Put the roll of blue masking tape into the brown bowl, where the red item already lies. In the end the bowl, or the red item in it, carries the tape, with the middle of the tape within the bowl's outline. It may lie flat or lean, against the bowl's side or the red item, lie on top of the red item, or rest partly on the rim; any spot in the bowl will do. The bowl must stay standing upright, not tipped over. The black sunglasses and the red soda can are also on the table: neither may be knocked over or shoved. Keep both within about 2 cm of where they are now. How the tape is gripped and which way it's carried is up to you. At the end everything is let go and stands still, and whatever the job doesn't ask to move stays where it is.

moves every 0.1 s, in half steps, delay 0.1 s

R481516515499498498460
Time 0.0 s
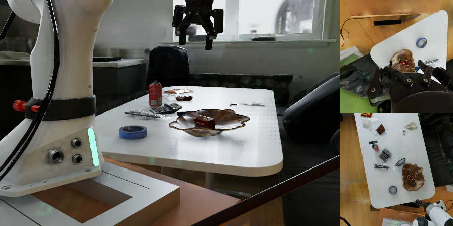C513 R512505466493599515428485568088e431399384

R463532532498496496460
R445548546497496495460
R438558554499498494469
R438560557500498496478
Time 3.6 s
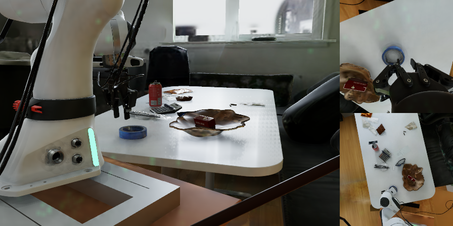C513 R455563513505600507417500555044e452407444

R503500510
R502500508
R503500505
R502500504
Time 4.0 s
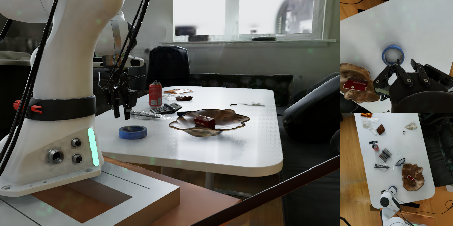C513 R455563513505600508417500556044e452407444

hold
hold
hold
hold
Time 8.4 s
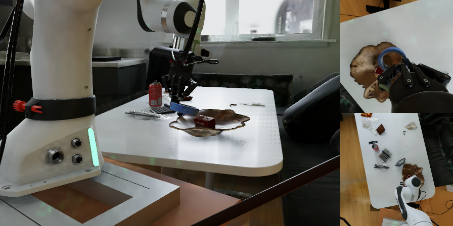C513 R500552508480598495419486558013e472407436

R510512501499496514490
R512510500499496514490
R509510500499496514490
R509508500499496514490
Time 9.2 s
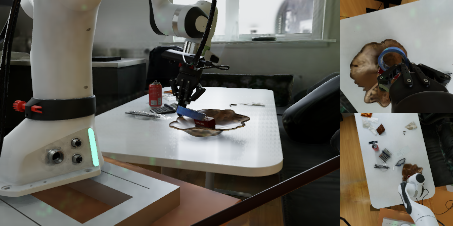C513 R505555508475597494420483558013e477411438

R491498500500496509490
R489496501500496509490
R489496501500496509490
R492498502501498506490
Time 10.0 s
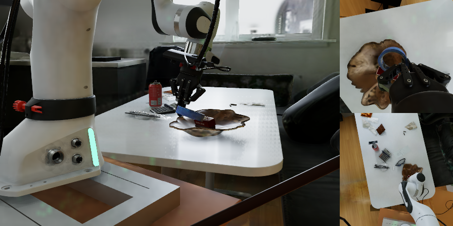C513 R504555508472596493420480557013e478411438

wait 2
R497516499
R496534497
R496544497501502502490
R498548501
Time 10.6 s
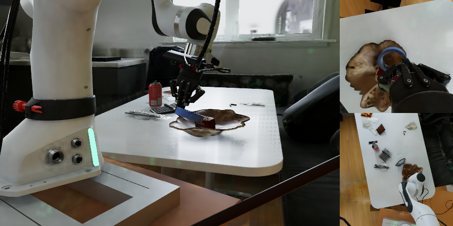C513 R503557507470595492420480557013e479412439

R504542503
R507532505
R511520508504500495516
R511510508504500495516
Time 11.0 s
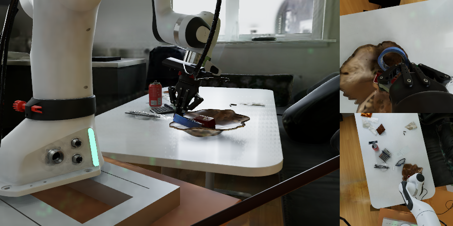C513 R502562507468595492421478557013e481415440

R511506508504500495515
R510504506504500495507
R509506504
R506506503
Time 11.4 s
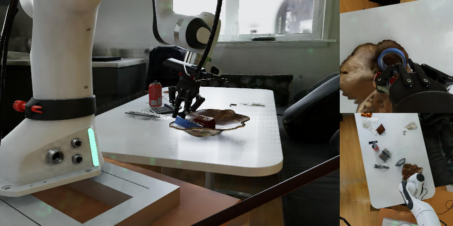C513 R503562508469595494421478557029e482415441

R503506501
R499504498
hold
R498500496
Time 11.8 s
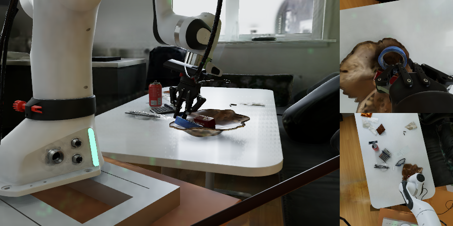C513 R504563508470595495421478557029e482415441

R498500496
R501480497
R504458498
R509418500
R513382500
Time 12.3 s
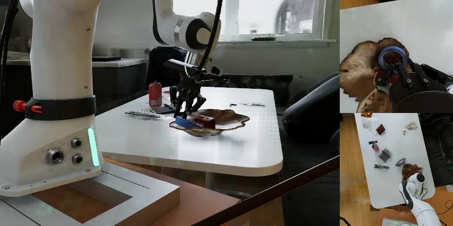C513 R504561509471596495420479557029e480414440

R512366498496500502540
R511364496496500502540
R506400494496500502540
R498440492497500504540
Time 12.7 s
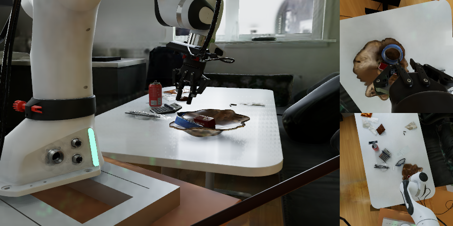C513 R507544510473596495420480557049e474408435

R493470490496500505539
R493488490497500506530
R493492490497500506522
R493492492497500506513
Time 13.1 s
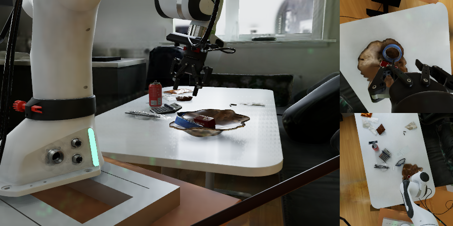C513 R507542509472596495420480557083e472407434

R494490494497500504505
R497490499
R497490504
R498492505
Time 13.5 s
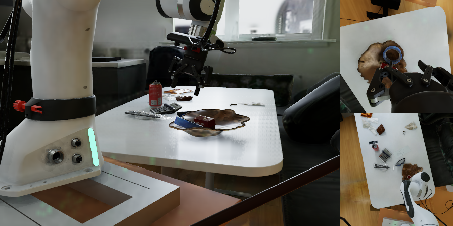C513 R507541508471595494421479557088e472406433

R499494503
hold
hold
hold
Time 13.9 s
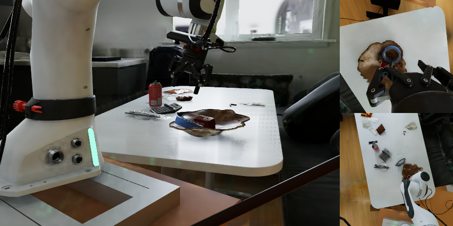C513 R507540509471595494420479557088e472406433

hold
hold
hold
hold
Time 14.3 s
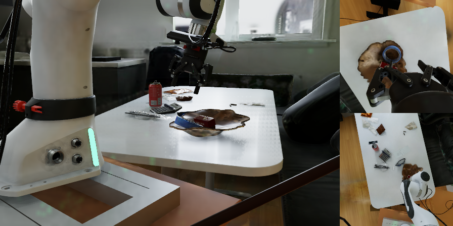C513 R507540509471595494420479557088e472406433

hold
hold
hold
hold
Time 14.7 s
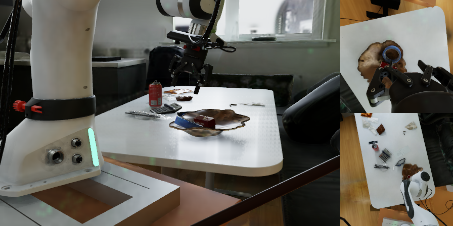C513 R507540509471595494420479557088e472406433

hold
hold
hold
hold
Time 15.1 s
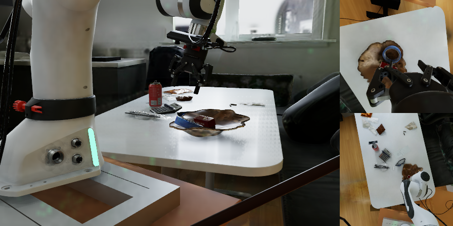C513 R507540509471595494420479557088e472406433

done
